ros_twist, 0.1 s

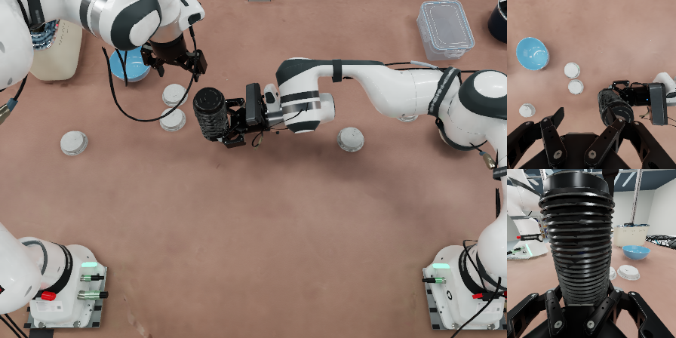R 409 151 80, -1 97 -26, 100 1 -1, 84. L 459 214 250, 1 0 -100, -18 -98 0, 88. Camera -97 15 1034, 36 1 -93, 0 -100 -1

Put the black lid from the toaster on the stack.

right_twist: {linear: {x: 0.000, y: 0.000, z: 0.000}, angular: {x: 0.00, y: 0.00, z: 0.00}}
right_gripper: {position: 0.073}
left_twist: {linear: {x: 0.059, y: 0.101, z: -0.007}, angular: {x: 0.03, y: -0.02, z: 0.08}}
left_gripper: {position: 0.089}
